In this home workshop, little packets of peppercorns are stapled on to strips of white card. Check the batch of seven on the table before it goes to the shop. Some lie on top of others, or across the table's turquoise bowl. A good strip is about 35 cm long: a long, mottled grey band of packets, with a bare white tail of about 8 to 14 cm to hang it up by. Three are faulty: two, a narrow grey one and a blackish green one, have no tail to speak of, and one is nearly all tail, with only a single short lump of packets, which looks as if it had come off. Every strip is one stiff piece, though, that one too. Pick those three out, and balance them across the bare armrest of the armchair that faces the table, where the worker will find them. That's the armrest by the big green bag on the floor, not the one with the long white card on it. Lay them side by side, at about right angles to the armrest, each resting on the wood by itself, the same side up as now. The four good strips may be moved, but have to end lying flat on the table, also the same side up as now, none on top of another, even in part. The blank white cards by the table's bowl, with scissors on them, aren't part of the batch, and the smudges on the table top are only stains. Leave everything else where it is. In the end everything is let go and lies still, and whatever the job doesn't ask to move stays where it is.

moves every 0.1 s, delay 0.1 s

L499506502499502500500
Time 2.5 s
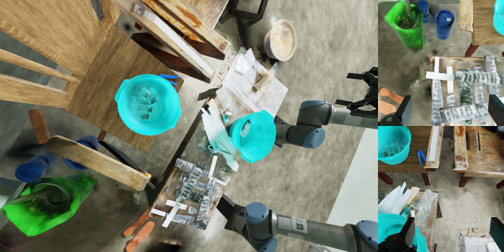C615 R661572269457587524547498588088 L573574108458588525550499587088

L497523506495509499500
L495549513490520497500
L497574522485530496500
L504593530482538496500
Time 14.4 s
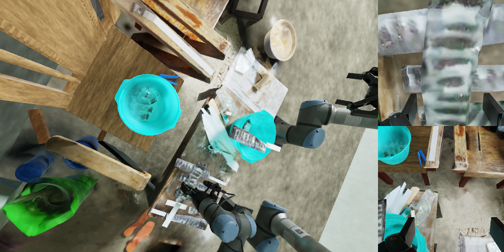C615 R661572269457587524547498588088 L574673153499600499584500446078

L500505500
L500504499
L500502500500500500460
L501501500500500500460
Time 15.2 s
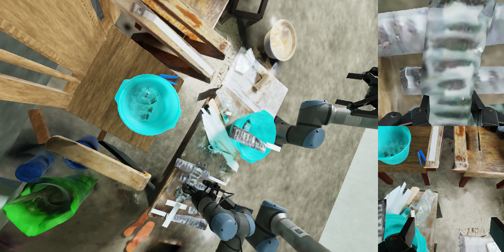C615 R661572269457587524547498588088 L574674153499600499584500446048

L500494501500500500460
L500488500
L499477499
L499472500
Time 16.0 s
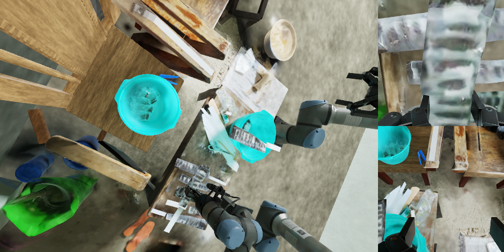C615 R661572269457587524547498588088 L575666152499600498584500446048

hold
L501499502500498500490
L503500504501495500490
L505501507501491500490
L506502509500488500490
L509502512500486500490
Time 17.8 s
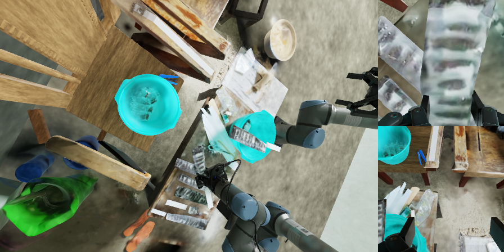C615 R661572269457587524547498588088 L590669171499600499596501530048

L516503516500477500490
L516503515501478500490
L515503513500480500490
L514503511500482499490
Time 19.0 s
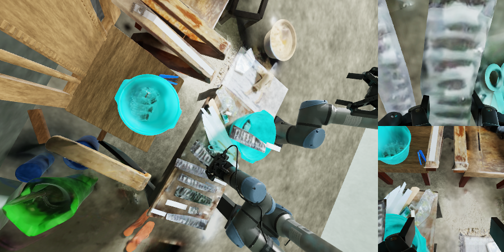C615 R661572269457587524547498588088 L602671182500600500564500577048

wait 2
L501506500
L501512500
L501517500
L500517500
L500513500
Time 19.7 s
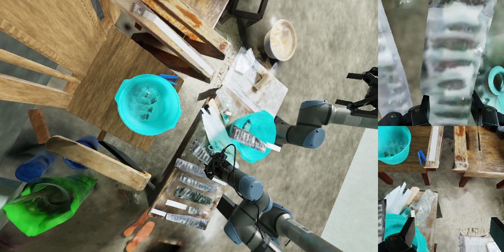C615 R661572269457587524547498588088 L602675182500600500564500577048

L500509500
L501505499
L501504499
L500502500500499500514
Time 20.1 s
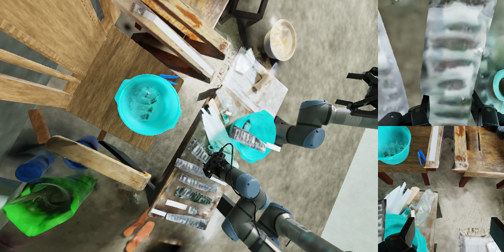C615 R661572269457587524547498588088 L602678182500600500564500577048

L500501500500499500513
L500501500500500500513
L500500500500500500510
L500494500
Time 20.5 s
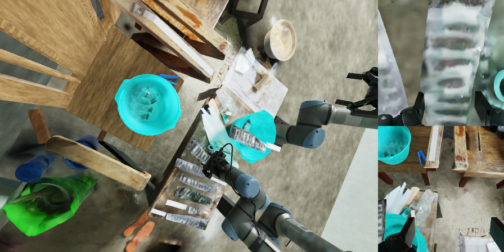C615 R661572269457587524547498588088 L602678182500600500563500577061

L500488500
L499479501
L499476501
L494475493500500500484
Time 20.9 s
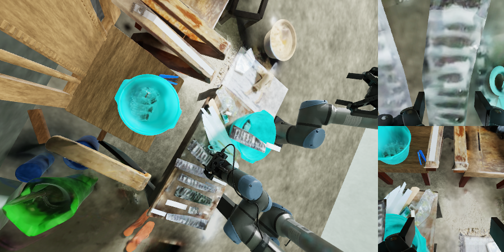C615 R661572269457587524547498588088 L602674182500600500563500578061

L489476486500500500484
L490485488501500500484
L495493495
hold
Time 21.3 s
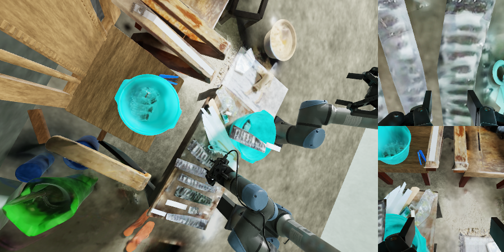C615 R661572269457587524547498588088 L599666178500600500563500578044

hold
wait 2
L487501486500498500500
L460504453500495500500
L439507422500491500500
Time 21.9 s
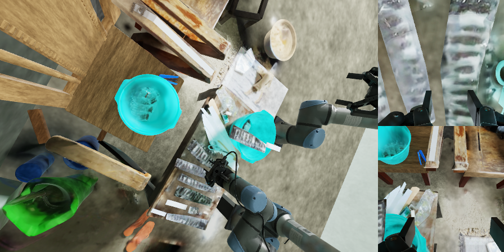C615 R661572269457587524547498588088 L596667175500600500562500578044

L447506426500492500500
L474503460500495500500
L494501489
hold
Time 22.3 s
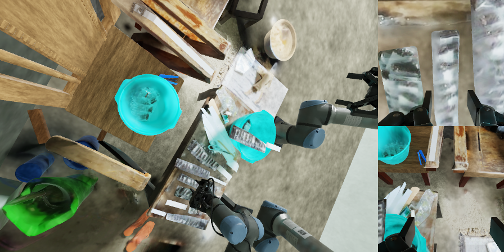C615 R661572269457587524547498588088 L581669153500600500555500583044

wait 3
L500506500
L500511500
L500516500
L500516500
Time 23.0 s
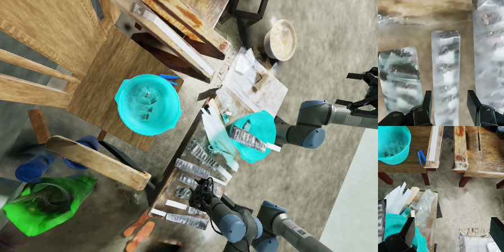C615 R661572269457587524547498588088 L581671153500600500555500583044

L500517500
L500517500
L500513500
L501509500
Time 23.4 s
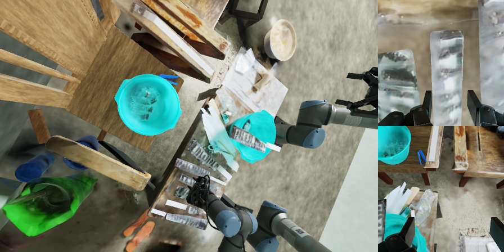C615 R661572269457587524547498588088 L581677154500600500555500583044

L501505500
L501504500
L500502500500500500460
L500501500500500500460
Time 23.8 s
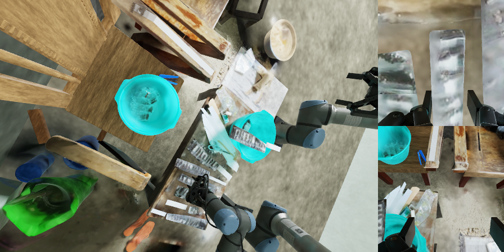C615 R661572269457587524547498588088 L581678154500600500555500583044

L500501500499500500460
L501501500499500500470
L500501500500500500470
L500500500500500500470
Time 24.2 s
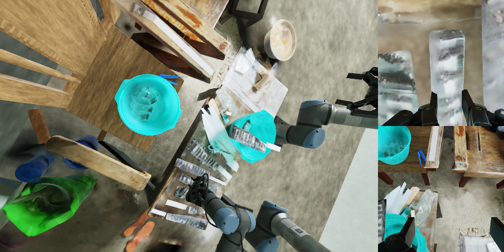C615 R661572269457587524547498588088 L581678154500600500555500583030

L500494500
L500488499
L492470505
L484455510
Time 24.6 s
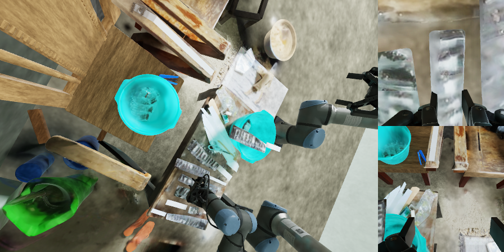C615 R661572269457587524547498588088 L581677153500600500555500583030

L472449517501508500490
L468455519501516500490
L462461523500522500490
L461463524500522500490
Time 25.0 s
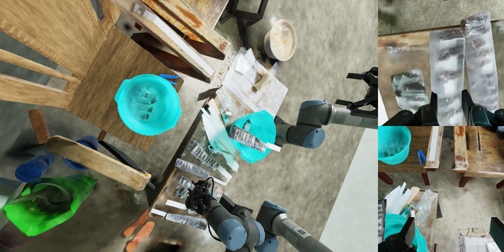C615 R661572269457587524547498588088 L571659159500600500565500576030

L474477516500514500490
L489491507500506500490
hold
hold
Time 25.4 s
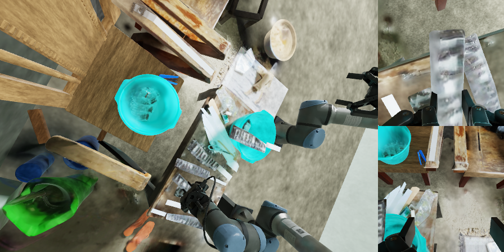C615 R661572269457587524547498588088 L563652164501600500576500565030

hold
hold
L497499501
L490497505500504500490
L479495512500508500490
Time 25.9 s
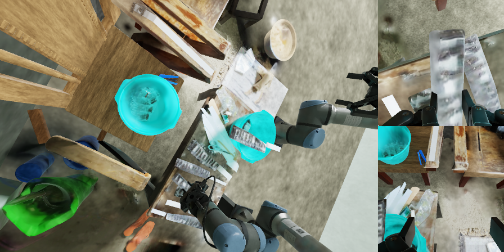C615 R661572269457587524547498588088 L562652165500600500577500564030

L467493519500513500490
L458492524500517500490
L451491528500521500490
L445491531500524500490
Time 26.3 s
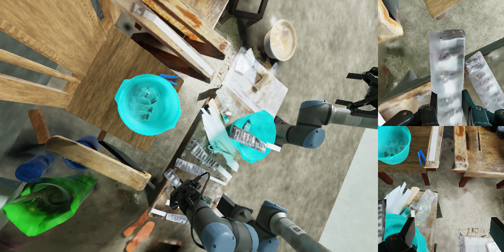C615 R661572269457587524547498588088 L550649172500600500587500550030

L441493534500526500490
L440496535500527500490
L440498536500529500490
L441501536500530500490
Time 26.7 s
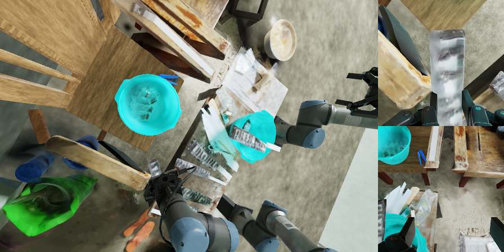C615 R661572269457587524547498588088 L528646184500600500598500519030

L444503535500530500490
L449507533500529500490
L454509530500529499490
L460511526500528499490
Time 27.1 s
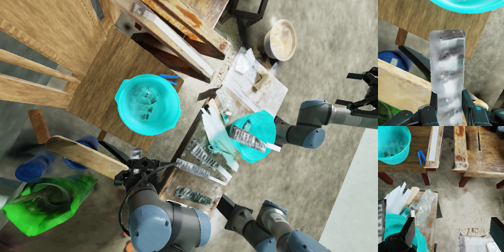C615 R661572269457587524547498588088 L508647197500600500598500481030

L465511523500526500490
L472513520500523500490
L478512516500519500490
L483511512500516500490
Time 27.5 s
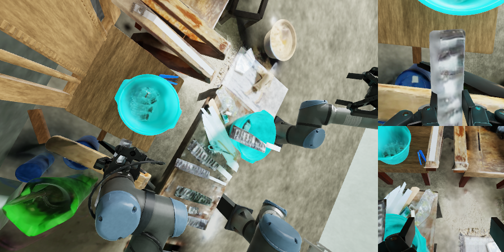C615 R661572269457587524547498588088 L496650204500600500589500454030

L489509509500512500490
L493506506500508500490
L498503503500503500490
hold
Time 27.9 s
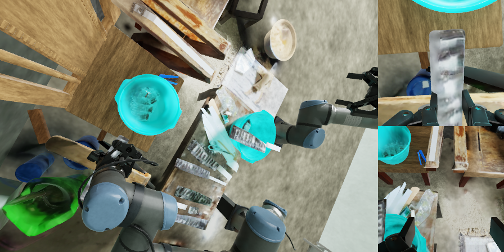C615 R661572269457587524547498588088 L491654208500600500580500439030

hold
hold
hold
L500504500
L500510500
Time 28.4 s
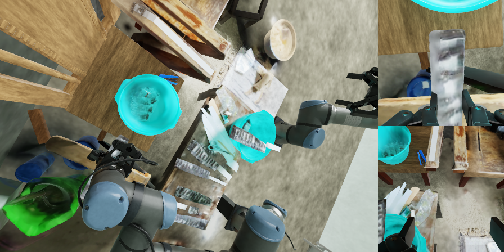C615 R661572269457587524547498588088 L491654208500600500580500439030

L500511500
L500508500
L500505500
L500505499
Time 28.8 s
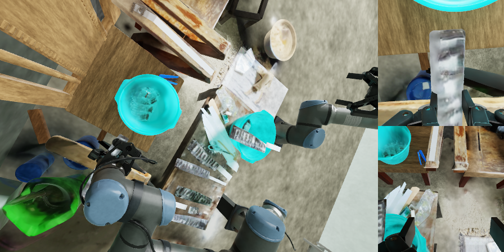C615 R661572269457587524547498588088 L491657208500600500580500439030

L500504500500500499515
L501503500500500499515
L500501500500500500515
L500502499500500500511
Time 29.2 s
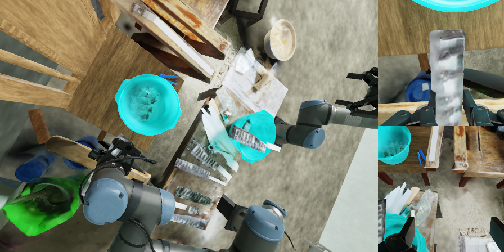C615 R661572269457587524547498588088 L491658208500600500579500439034

L499494499
L500488499
L500484499
L500482499
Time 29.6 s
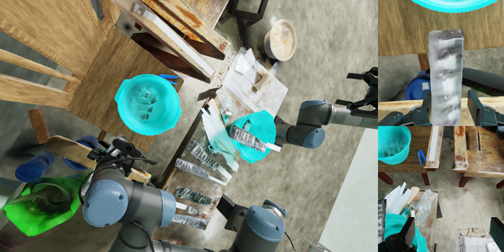C615 R661572269457587524547498588088 L491656208500600500579500439045

L505479494
L512478487
L510485488
L504493495
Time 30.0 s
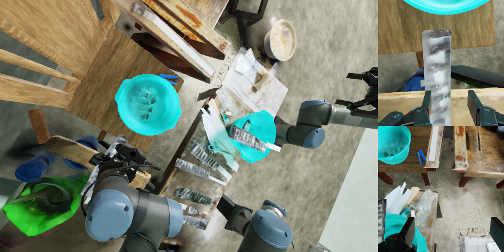C615 R661572269457587524547498588088 L494649206500600500579500439045

hold
hold
L500503500
L500503499
hold
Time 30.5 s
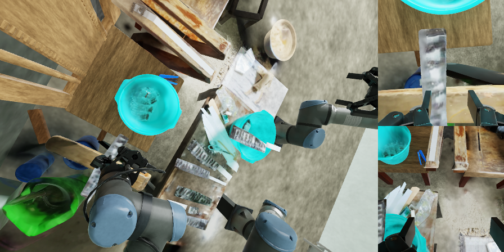C615 R661572269457587524547498588088 L494647205500600500579500439045

hold
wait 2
L500499499
L500498494500497500500
L501497487500493500500
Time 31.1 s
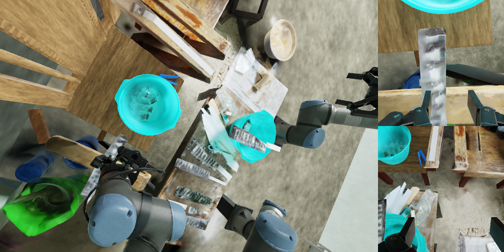C615 R661572269457587524547498588088 L494648205500600500580500440045

L501495480500489500500
L503495474500487500500
L505495467500484500500
L509495461500481500500
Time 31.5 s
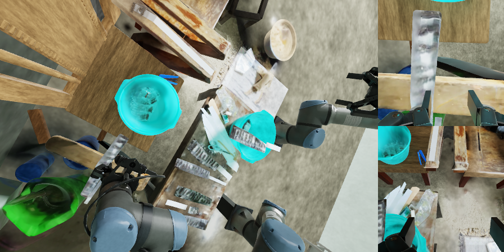C615 R661572269457587524547498588088 L495647198501600500586500449045

L513495456500479500500
L517496452500477500500
L523498448500475501500
L528499445500474501500
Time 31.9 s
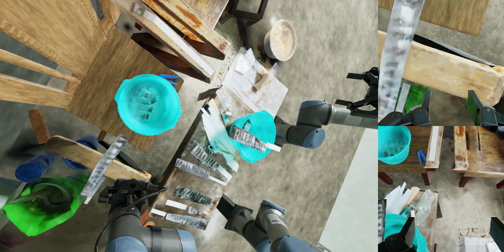C615 R661572269457587524547498588088 L500646180501600500597499477045

L534501443500473500500
L539504442500471500500
L546507443500470500500
L551509444500471500500
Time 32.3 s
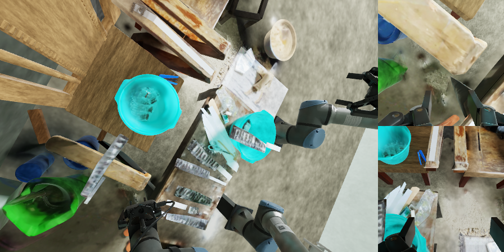C615 R661572269457587524547498588088 L513648159501600500599499512045

L556511445500471500500
L559514448500471500500
L562516451500471501500
L564518455499473500500
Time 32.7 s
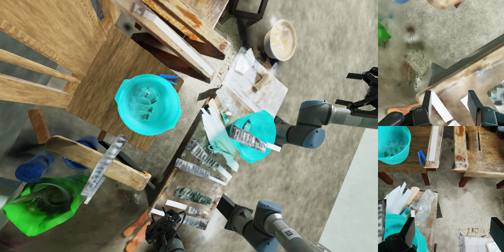C615 R661572269457587524547498588088 L534653139501600500588499547045

L564518459499474500500
L562519464500476500500
L559520469500477501500
L555519474500479501500
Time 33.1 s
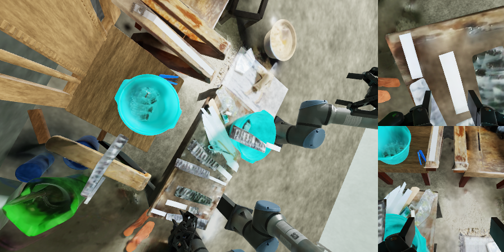C615 R661572269457587524547498588088 L555659126501600500571500571045

L550518478500482500500
L543515482500485500500
L535513487500488500500
L526510491500491500500
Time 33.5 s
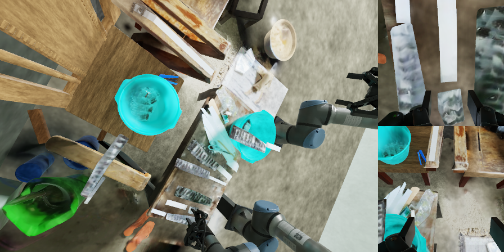C615 R661572269457587524547498588088 L576666117500600500550500587045

L516506494500494500500
L506502498
hold
hold
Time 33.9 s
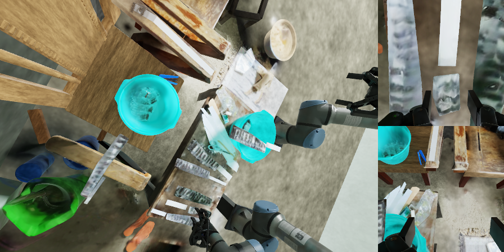C615 R661572269457587524547498588088 L581668115500600500544500590045

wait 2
L500506499
L500512499
L501516499
L501516499
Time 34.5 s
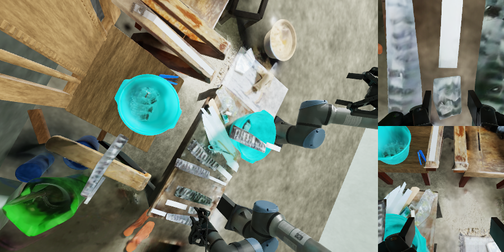C615 R661572269457587524547498588088 L581671115500600500544500590045

L501516499
L501517500
L501513500
L501509500
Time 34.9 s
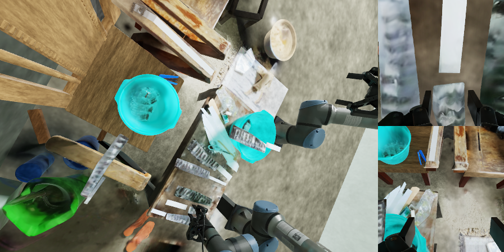C615 R661572269457587524547498588088 L581676115500600500544500590045

L501504500
L501503500
L501502500500501500460
L501501500500501500460
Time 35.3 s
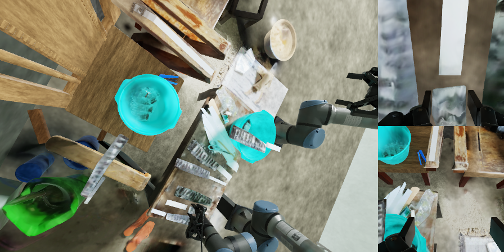C615 R661572269457587524547498588088 L581678115500600500544500590045

L501501500500500500460
L501501500500500500469
L501501500500500500469
L501500500500500500469
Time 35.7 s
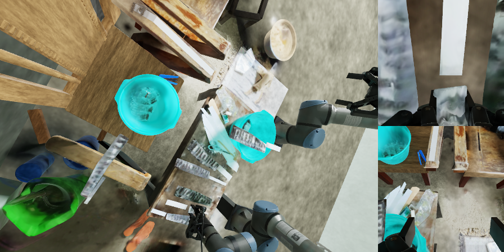C615 R661572269457587524547498588088 L581678115500600500544500590032

L501494500
L501488500
L492469506
L484455512
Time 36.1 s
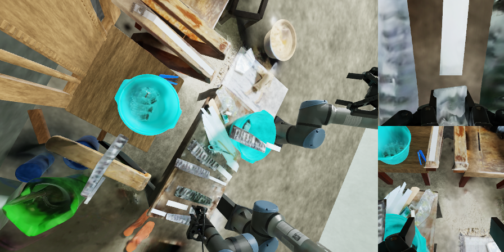C615 R661572269457587524547498588088 L582677115500600500544500590032

L473449521500509500490
L469454525500517500490
L465460530500522500490
L464462531500522500490
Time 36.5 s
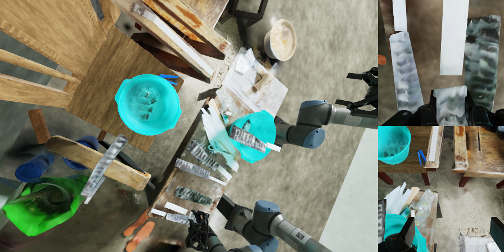C615 R661572269457587524547498588088 L572658123500600500555500584032

L476477520500514500490
L490490508500506500490
hold
hold
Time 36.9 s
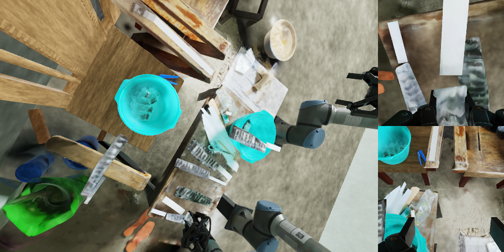C615 R661572269457587524547498588088 L565651129500600500567500574032

hold
L497499501500502500490
L488497505500505500490
L475493512500511500490
L463490519500517500490
